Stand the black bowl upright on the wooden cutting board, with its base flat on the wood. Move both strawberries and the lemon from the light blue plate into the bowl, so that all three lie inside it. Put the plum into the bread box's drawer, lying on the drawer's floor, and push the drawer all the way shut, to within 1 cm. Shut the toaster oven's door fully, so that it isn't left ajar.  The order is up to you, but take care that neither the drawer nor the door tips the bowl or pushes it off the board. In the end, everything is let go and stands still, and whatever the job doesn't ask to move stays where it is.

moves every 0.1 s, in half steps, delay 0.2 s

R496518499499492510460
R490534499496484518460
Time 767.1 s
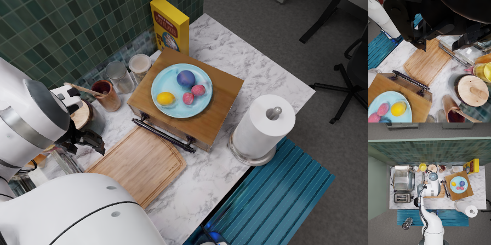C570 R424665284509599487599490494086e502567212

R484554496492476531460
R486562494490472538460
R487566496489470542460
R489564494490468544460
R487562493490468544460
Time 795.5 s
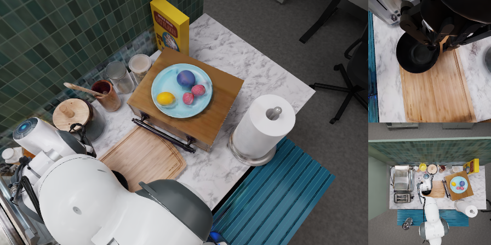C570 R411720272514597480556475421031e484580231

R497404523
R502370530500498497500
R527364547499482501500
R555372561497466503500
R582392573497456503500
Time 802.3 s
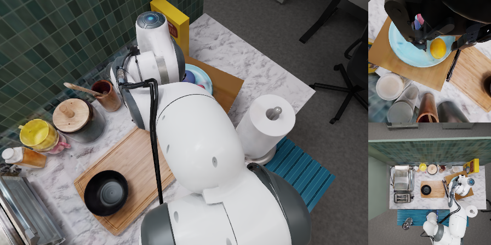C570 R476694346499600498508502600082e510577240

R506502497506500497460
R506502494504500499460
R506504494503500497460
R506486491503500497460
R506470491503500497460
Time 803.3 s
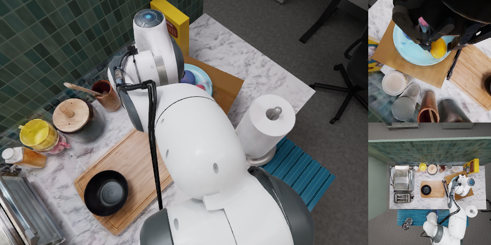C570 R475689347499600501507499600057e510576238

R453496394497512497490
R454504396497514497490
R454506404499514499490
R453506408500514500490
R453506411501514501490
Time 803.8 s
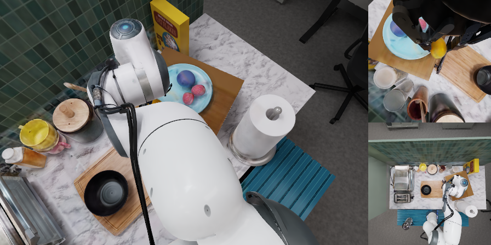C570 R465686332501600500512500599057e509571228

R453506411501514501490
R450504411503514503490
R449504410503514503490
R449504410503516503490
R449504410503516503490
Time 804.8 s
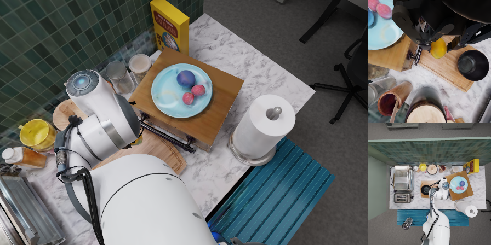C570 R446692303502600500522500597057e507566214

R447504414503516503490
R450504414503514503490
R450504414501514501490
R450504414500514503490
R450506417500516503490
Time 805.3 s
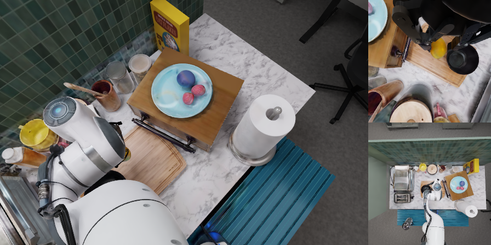C570 R435694288502600500528500596057e506566209

R450506417501516504490
R450506417501516504490
R452506415500514503490
R453510417500514503490
R453516420500516503490
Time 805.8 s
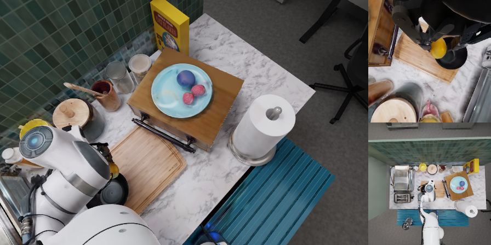C570 R425697274501600500533499594057e505565206

R456532428500516503490
R460548435500514503490
R469568452499510501490
R479580468500508500490
R487566484500506500490
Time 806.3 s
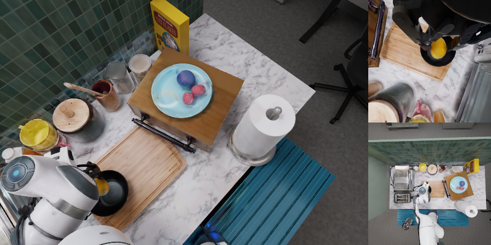C570 R417702260500600501539499592057e503566205

R490562493
R493554499
R494550500
R496546501
R499532501
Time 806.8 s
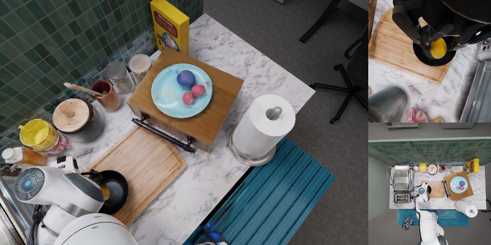C570 R415714257500600500540500592057e498568211

R499528504
R499522504
R499522504
R499524501
R499524501
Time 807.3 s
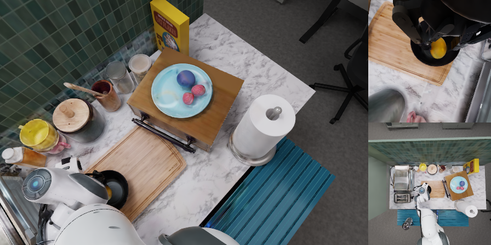C570 R415719257500600500540500592057e496569215

R499524501
R499518501
R499514501
R499508501
R500506503
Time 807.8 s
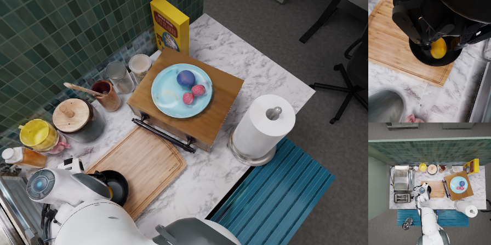C570 R415722257500600500540500592057e495570218

R500504503
R500504503
hold
hold
hold
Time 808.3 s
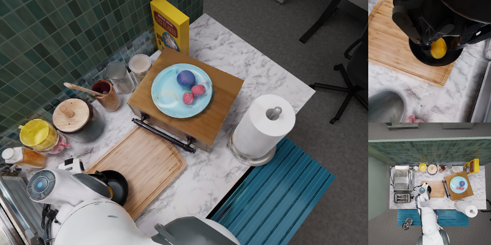C570 R415723257500600500541500591057e494570218

hold
hold
hold
R499498501500500500514
R499498501500500500513
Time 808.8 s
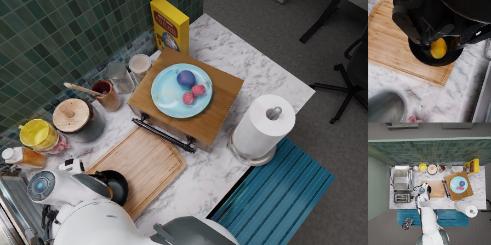C570 R415723257500600501542500591057e494571218

R499496501500500500513
R499494501500500500507
R500468500
R500444500
R506400506
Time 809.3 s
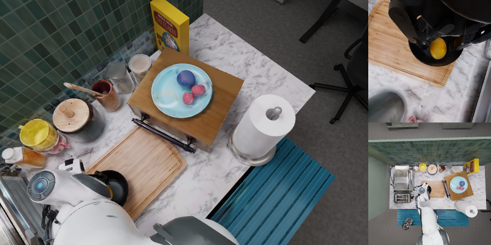C570 R415723257500600501542499591070e494570217

R518362507497502497500
R550352532497508497500
R577356553497516497500
R601374572497522497500
R612390580496524499500
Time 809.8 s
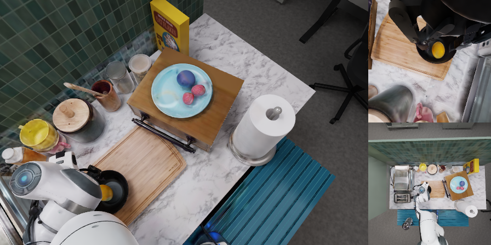C570 R416705263499600502547499588070e501567209

R611400579496524499500
R604404575493522499500
R588414562492520500500
R574426551492516500500
R547448524493510501500
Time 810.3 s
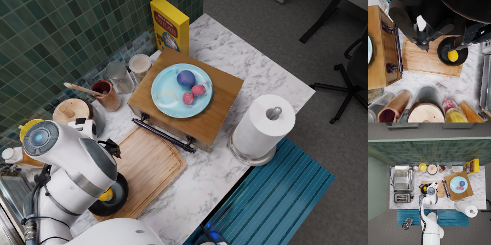C570 R434689280501600504561497579070e509564200

R545460522493512501500
R550466527493516501500
R561474538492524500500
R568478548493530501500
R571486551493534501500
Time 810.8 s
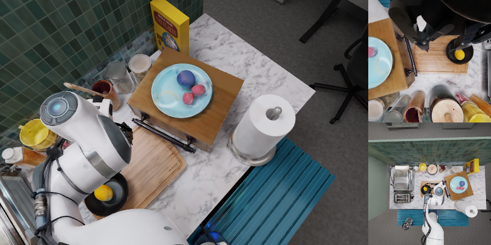C570 R444681291500600504569497572070e512564199

R568492553492536500500
R567498555492538500500
R564502558492538500500
R564504561493536499500
R565504562493536499500
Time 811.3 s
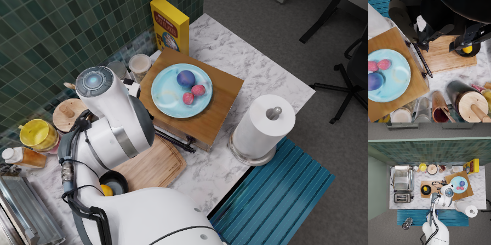C570 R457679303499600503584499555070e513564202

R565504565493536499500
R564504566493536499500
R564504566493536499500
R564504566493536499500
R564502566493536499500
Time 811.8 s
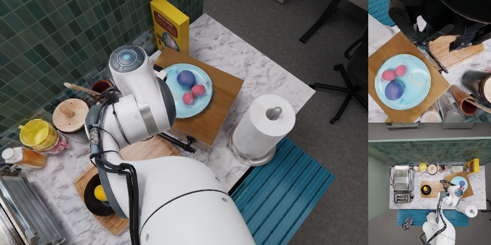C570 R470681316499600503594500533070e513565209

R564502566493538499500
R564502566493538499500
R564502566493536499500
R564502566493536499500
R561502563492534500500
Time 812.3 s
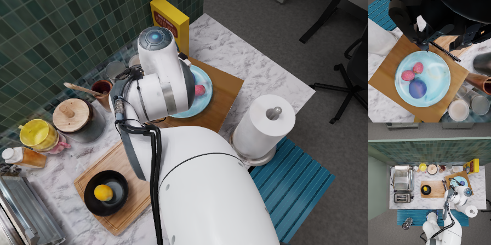C570 R483682329500600503600500509070e513567217

R544502544492526500500
R537500537493522501500
R528500531493520501500
R526498528493518501500
R524496524493516501500
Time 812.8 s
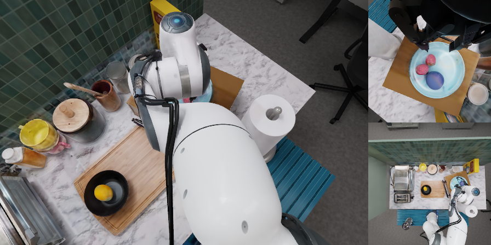C570 R494683340501600503599500490070e514569225

R516496515493512501500
R513496510493510501500
R510496507493508501500
R511496506492508503500
R513496507492508503500
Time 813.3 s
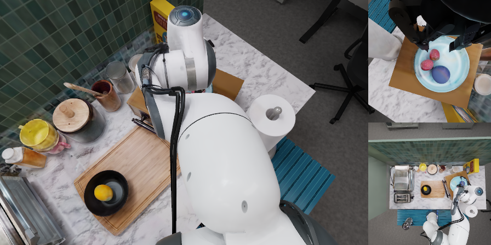C570 R498684345501600504598499481070e514571229

R513496507492508503500
R511496508493508504500
R506496503493506504500
R500494497493504504500
R494494494493502504500
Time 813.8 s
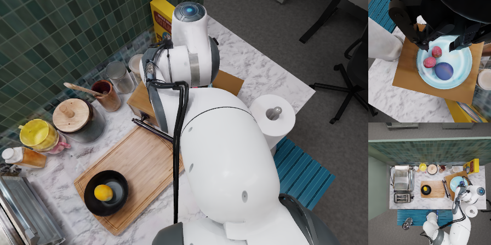C570 R501684348502600503597499476070e514572231

R493494493493502504500
R493494490493502504500
R493494490493500504500
R493494493494500503500
R493496496
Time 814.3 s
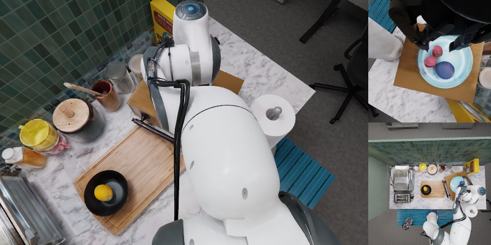C570 R502684348502600502597499475070e514572232

R493500499
R494502500
hold
hold
hold
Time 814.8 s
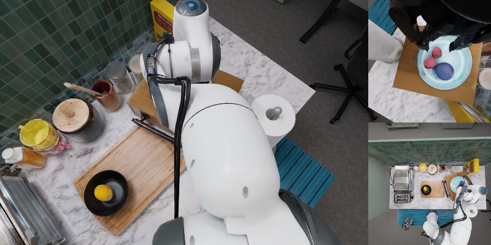C570 R501683348501600500597499474070e514573233

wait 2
R499514499
R496532499
R494550500
R496562501
R497566506
R499562504
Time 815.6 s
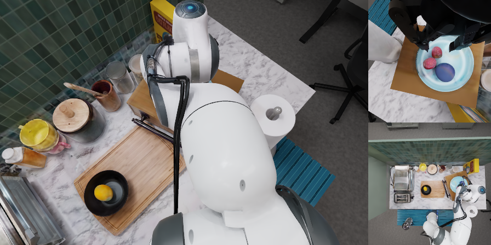C570 R500687347501600498597499475070e514573234

R499550504
R499538504
R499522504506500503460
R499512504506500503460
R501506504507500501460
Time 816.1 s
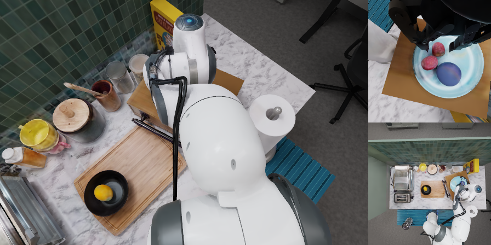C570 R500696347501600497597499475069e513576238

R501506504506500500460
R500506503506498500460
R500506500506498500460
R501490496503500500460
R501472493501500499460
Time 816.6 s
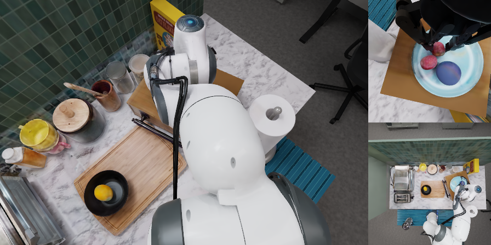C570 R500697348500600499597500475045e513576238

R491444480
R481418468500504500490
R463424444499508499490
R447440422497512500490
R437468407496516499490
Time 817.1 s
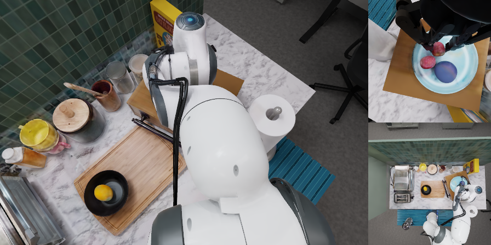C570 R499692348500600501597501475045e513574236

R437490398496518499490
R440500398497518497490
R443502404497518497490
R444502411500518497490
R446500415503518497490
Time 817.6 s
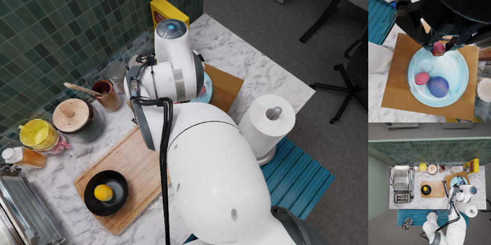C570 R487688335499600499595501469045e512569226

R446500418503518497490
R446500418503518497490
R446500418503518497490
R447500420503518497490
R447500420503518497490
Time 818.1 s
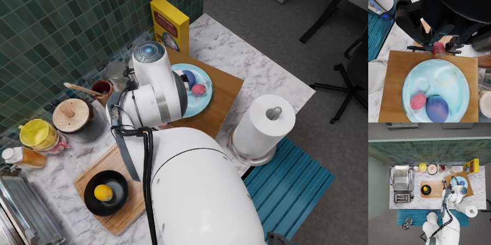C570 R475691321499600498592500461045e512567218

R447500420504518499490
R446502421504518499490
R444502420504518499490
R444500420504518499490
R443500421503518500490
